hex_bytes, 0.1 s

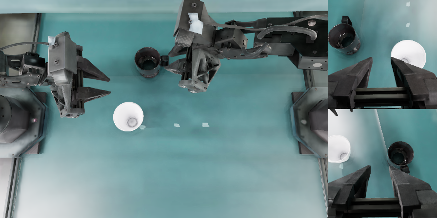R 10 483 241, -71 69 16, 20 -2 98, 26. L -141 518 197, 75 65 10, 11 2 -99, 26. Camera 690, -1 97 26, 100 1 0

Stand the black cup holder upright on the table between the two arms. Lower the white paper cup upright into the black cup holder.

7F084D89B7EB78481FA107D47FE8317D67937F39FE
